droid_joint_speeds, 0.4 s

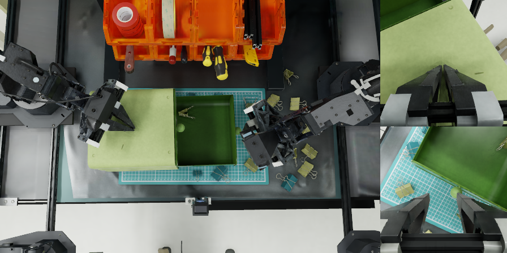R joints 31 -11 27 -14 49 7, -160 -126 187, -5 45 -89, 86 47 19, 34. L joints -24 -33 43 0 32 -1, -138 164 237, -31 -68 -67, -91 41 0, 0. Camera -275 24 1008, 18 0 -98, -1 -100 0

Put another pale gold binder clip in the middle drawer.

[0.45, 0.33, 0.46, -0.54, -0.73, 0.58, 0.35, 0.00, 0.00, 0.00, 0.00, -0.01, 0.01, 1.00]
